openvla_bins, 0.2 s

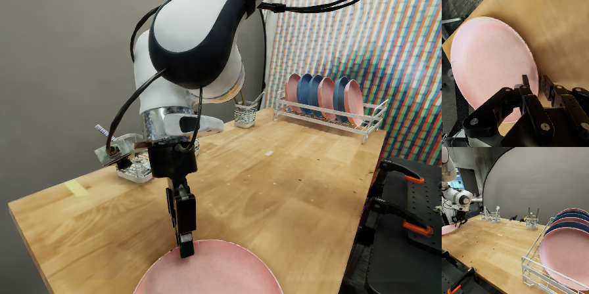R -58 159 348, 14 99 -6, -34 10 93, 23. Camera 319, 3 -91 -42

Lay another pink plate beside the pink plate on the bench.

132 111 132 128 128 128 70
